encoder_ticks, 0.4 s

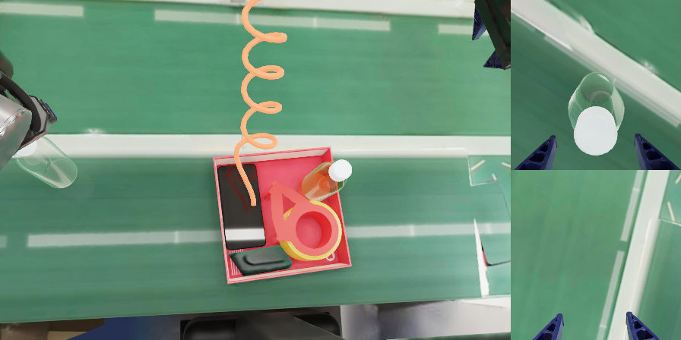R joints -116 -54 109 -80 -103 79 32, 465 -257 276, 10 -36 -93, -97 -26 0, 46. L joints -6 83 2 -117 70 86 26, 330 435 216, 22 16 -96, 57 -82 0, 59. Camera 146 200 833, 22 -15 -96, -4 -99 14
724,1432,3283,1142,880,2942,2407,46,1984,2998,2075,719,2848,3022,2344,59

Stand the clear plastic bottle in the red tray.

724,1432,3283,1142,880,2942,2407,46,1975,2984,2050,731,2831,3011,2349,60
